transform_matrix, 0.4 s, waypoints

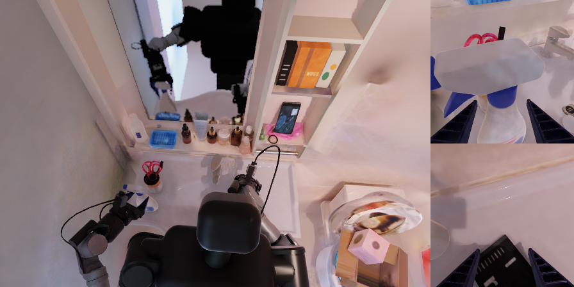R 453 -145 29, 71 -21 -67, -29 -96 0, 61. L 272 339 172, 87 -36 -34, -38 -93 0, 64. Camera -112 0 1238, 53 3 -85, 8 -100 1
right matrix: 0.642 -0.286 0.711 0.453 -0.194 -0.958 -0.210 -0.145 0.742 -0.003 -0.671 0.029; gripper: 0.061
left matrix: 0.311 -0.379 0.872 0.272 -0.131 -0.925 -0.355 0.339 0.941 -0.004 -0.337 0.172; gripper: 0.064

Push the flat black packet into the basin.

right matrix: 0.640 -0.303 0.706 0.455 -0.204 -0.953 -0.224 -0.140 0.741 -0.001 -0.672 0.008; gripper: 0.065
left matrix: 0.317 -0.373 0.872 0.223 -0.133 -0.928 -0.349 0.362 0.939 -0.005 -0.344 0.185; gripper: 0.065
